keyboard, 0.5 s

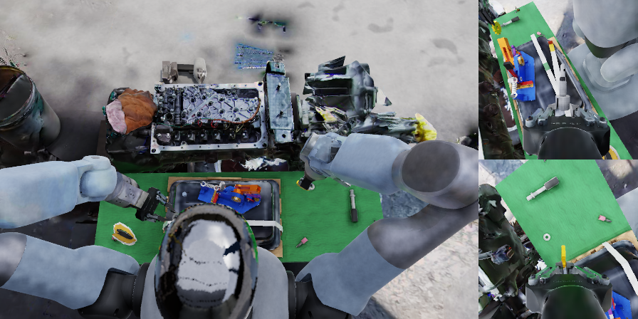R 215 1082 373, -3 99 11, -51 8 -86, 8. L -187 1045 260, 44 90 -6, -42 14 -89, 30. Camera 1726, 1 92 38, 100 -1 0

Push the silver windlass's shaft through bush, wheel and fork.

R> a45 r30 w9 k4 q1 j2 x8 L> d35 r7 s11 k11 q18 l2 x30
